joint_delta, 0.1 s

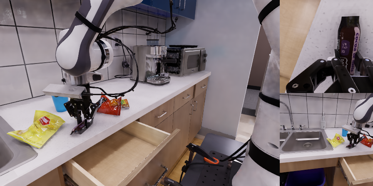R joints -1 26 8 -120 -7 146 80, 578 79 205, 0 0 -100, 93 36 0, 29. Camera 87 394 508, 55 -78 -31, -82 -58 0

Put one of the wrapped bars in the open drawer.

R500497501499501497500471
